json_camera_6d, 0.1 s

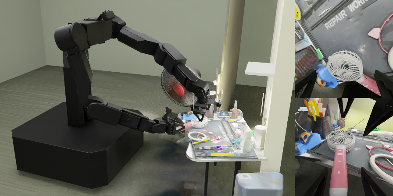R 180 150 1843, 92 0 40, 39 27 -88, 57. L 311 88 1850, 16 81 57, -46 57 -68, 99. Base. Camera 806, 0 -94 -34
{"right": {"position": [0.180, 0.150, 1.843], "rotation": [0.106, -0.963, -0.246, 0.386, 0.268, -0.882], "gripper": 0.057}, "left": {"position": [0.311, 0.088, 1.850], "rotation": [0.871, 0.156, -0.467, -0.465, 0.571, -0.677], "gripper": 0.099}, "base": [0.000, 0.000, 0.000]}

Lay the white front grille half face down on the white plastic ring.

{"right": {"position": [0.183, 0.151, 1.846], "rotation": [0.106, -0.961, -0.256, 0.378, 0.277, -0.884], "gripper": 0.058}, "left": {"position": [0.315, 0.089, 1.852], "rotation": [0.869, 0.152, -0.470, -0.466, 0.572, -0.675], "gripper": 0.099}, "base": [0.000, 0.000, -0.001]}
